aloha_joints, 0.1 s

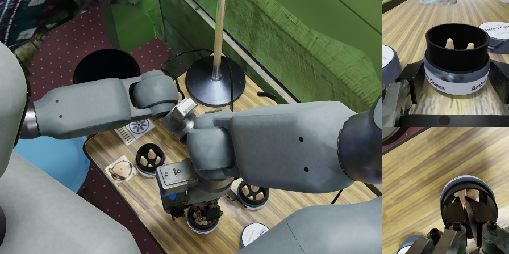R joints -124 -68 65 125 34 -19 -37, 250 -108 36, -12 1 -99, 63 78 -7, 8. L joints 39 -70 17 -78 -16 -2 61, 360 -171 14, -16 -95 -27, -98 17 -1, 62. Camera 22 -237 960, 37 25 -89, 55 -83 0
[0.687, -1.216, 0.294, -1.355, -0.280, -0.034, 1.066, 0.61, -2.160, -1.180, 1.130, 2.182, 0.596, -0.333, -0.641, 0.07]

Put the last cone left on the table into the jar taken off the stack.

[0.687, -1.216, 0.294, -1.355, -0.280, -0.034, 1.066, 0.54, -2.160, -1.180, 1.130, 2.182, 0.596, -0.333, -0.641, 0.21]
